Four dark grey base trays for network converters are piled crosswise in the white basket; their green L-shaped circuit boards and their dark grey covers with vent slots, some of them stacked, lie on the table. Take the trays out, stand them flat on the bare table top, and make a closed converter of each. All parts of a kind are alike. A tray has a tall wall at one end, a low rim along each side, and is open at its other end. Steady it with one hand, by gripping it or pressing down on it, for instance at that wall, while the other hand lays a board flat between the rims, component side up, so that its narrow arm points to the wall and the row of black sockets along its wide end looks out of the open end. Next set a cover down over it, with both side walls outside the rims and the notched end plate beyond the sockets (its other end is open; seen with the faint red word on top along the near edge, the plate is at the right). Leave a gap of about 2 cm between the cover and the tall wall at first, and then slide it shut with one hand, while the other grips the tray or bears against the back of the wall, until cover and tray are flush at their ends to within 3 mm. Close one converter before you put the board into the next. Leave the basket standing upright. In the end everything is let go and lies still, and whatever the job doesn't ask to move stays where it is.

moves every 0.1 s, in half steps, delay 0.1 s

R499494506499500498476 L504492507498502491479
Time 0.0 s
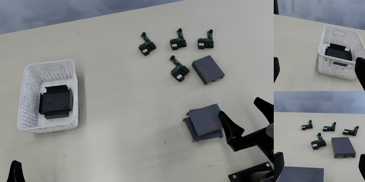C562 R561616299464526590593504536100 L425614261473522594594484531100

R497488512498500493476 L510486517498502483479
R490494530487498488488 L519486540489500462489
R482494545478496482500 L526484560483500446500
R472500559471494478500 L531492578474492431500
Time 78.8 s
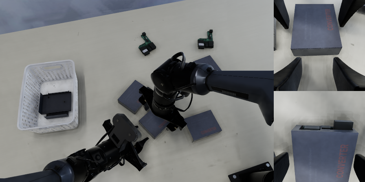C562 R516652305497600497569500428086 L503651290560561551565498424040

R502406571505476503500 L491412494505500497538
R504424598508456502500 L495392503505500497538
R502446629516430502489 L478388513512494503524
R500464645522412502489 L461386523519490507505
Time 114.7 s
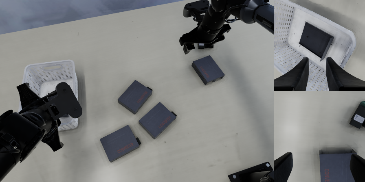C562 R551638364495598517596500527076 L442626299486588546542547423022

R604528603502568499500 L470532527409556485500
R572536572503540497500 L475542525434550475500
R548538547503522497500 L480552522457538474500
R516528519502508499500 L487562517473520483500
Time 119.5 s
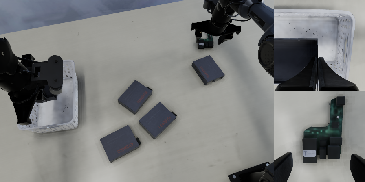C562 R566649380502598518599500489076 L440619304502599513513513402001

R501492502 L634504437496534501499
R501494502 L640528439491548504499
R501494502 L640538437490556506499
R500492502 L638540437492558506499
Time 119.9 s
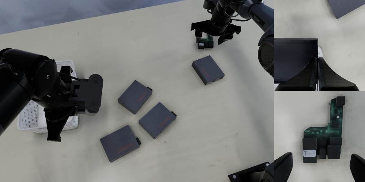C562 R566649380502598518599500489076 L463620294505599509493510401001

R499484504504498499500 L641542441494560507499
R500476508508498500500 L646540447499562504499
R505504505507498498500 L645544449501562504499
R508536502503496495500 L645544449501562502499
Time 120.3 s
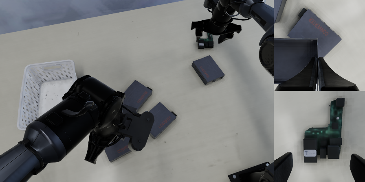C562 R566648381502598520599501489076 L486629282503600501460502408001

R509546498 L643550448501560502499
R506542500 L643554448501560502499
R504530499 L625562456501550502499
R504520501 L609568462502540500499
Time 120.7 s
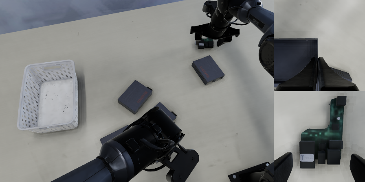C562 R567653381502598521599500490076 L509639272500600498432498426001

R500514500498500500500 L568566478502522500499
R496512499498500501500 L534562490504510501499
R497510497 L514538503
R498508500 L506522508
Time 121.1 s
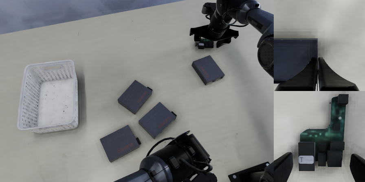C562 R567655381502598521599500490076 L519652267497600496423496436001

R498506500 L504506507503502497521
R498506500 L501504504502500499521
R498506500 L496502507502502500514
R498506500 L493500511
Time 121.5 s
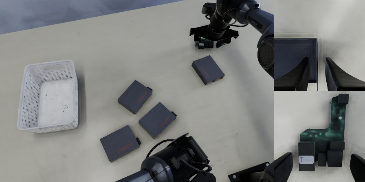C562 R567655381502598521599500490076 L520654267498600498423497436020

R498506500 L495500511
R498506500 L498498510
L498498510
L498498510
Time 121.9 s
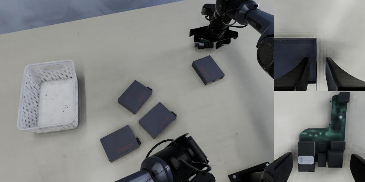C562 R566656380503598520600499490076 L519654267498600497423497436021

L498496510
L498496508
L498496508
L498496508
L498496508
L498496508
L498496508
L498496508
L499498506
L499498504
hold
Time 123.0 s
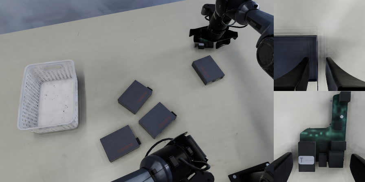C562 R566656380502598520600500490076 L519654268498600498423497437021

hold
hold
L503480497499496496540
L504462493500490494540
R500498500500500500470 L506452493504472478540
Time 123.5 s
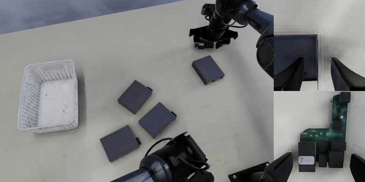C562 R566656380502598520600500490076 L519653269499600499423498436045

R500498500500500500470 L510452494505452464535
R500500500500500500483 L508462494504424445522
R500500498500500500490 L509470496505404431508
R509476496500500500491 L506474493502392422500
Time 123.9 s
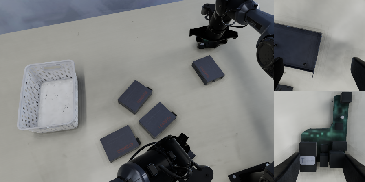C562 R566656380502598520600500490056 L519647267517598504444513418089

R518454494502500500491 L506474491496390418500
R539434475500494498490 L504476493491388413500
R564416459499486496490 L503478497488390412500
R586420421496460491490 L500494500487396414500
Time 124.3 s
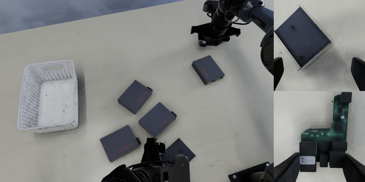C562 R568650379502598522600500493056 L517646265547585525509523403089

R596432393493436486490 L498508501486404418500
R579446363489410485490 L504510507490432433500
R556454353491396485490 L509512513494452451500
R529462340492388490490 L524506521500476469500
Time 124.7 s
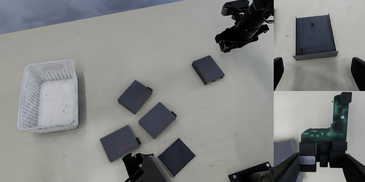C562 R581639361500599517596495529056 L517649264559565548559505420089

R511468331494386492490 L533502525503490482500
R490476330497384495490 L533504523502496490500
R475480332499384496490 L532504519504500493500
R454488335502382499490 L527502515501500494500
